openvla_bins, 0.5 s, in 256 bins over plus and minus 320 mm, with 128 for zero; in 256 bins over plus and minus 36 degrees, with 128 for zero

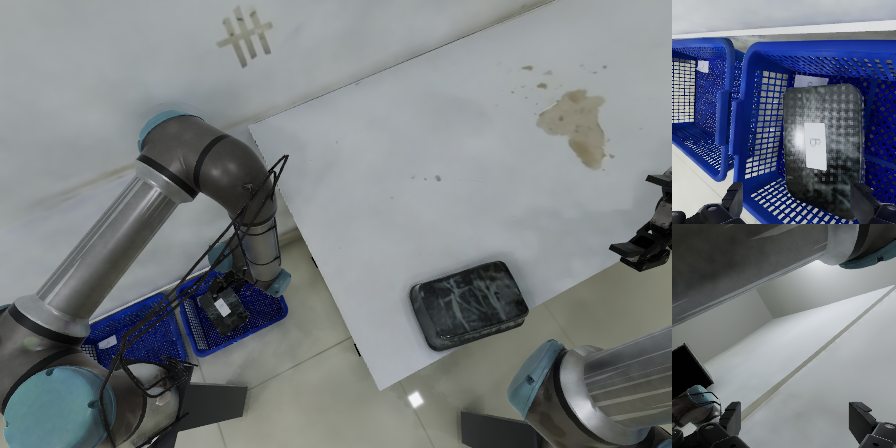R 355 -8 441, -91 6 -41, 14 -89 -44, 88. L -365 236 1234, -45 72 53, 64 -16 76, 87. Camera 657, -3 -41 -91

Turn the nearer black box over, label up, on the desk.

120 130 136 155 162 100 255 128 128 128 128 128 128 254
